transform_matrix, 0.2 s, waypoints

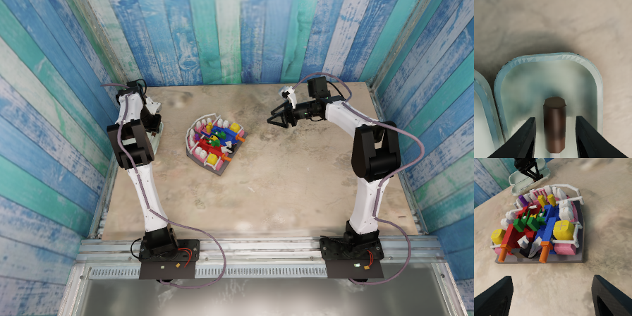R 446 -60 156, 14 89 -43, 87 -32 -39, 59. L 489 428 24, 14 -2 -99, -17 -99 0, 31. Camera -176 59 924, 50 1 -86, -1 -100 -2
right matrix: 0.480 0.866 0.138 0.446 0.317 -0.318 0.894 -0.060 0.818 -0.386 -0.427 0.156; gripper: 0.059
left matrix: 0.976 -0.170 0.139 0.489 -0.169 -0.985 -0.025 0.428 0.141 0.001 -0.990 0.024; gripper: 0.031

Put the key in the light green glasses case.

right matrix: 0.480 0.867 0.136 0.446 0.317 -0.316 0.894 -0.060 0.818 -0.386 -0.426 0.156; gripper: 0.060
left matrix: 0.976 -0.177 0.124 0.483 -0.173 -0.984 -0.041 0.428 0.129 0.019 -0.991 0.043; gripper: 0.032
